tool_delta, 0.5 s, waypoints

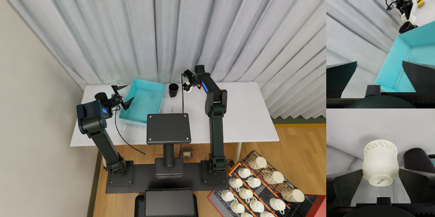R 187 904 673, -30 87 39, -79 0 -61, 65. L -210 788 533, 71 16 69, 34 78 -53, 84. Camera 993, 0 88 47, 100 0 0

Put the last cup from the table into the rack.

R651494403501507527459 L500500500500500500501
